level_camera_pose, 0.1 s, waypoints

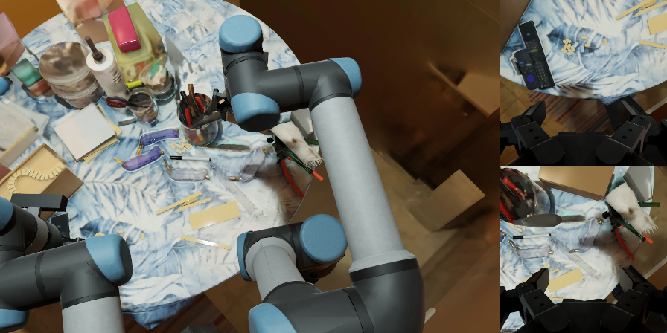R -14 803 446, 1 100 -2, 99 -1 -12, 85. L -387 804 128, -1 100 -1, 100 1 -2, 85. Camera 1106, 0 93 37, 100 0 0
R497701362501600498599499488085 L403701282499600499600501498085

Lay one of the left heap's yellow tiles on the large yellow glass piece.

R517699377500600498592499461085
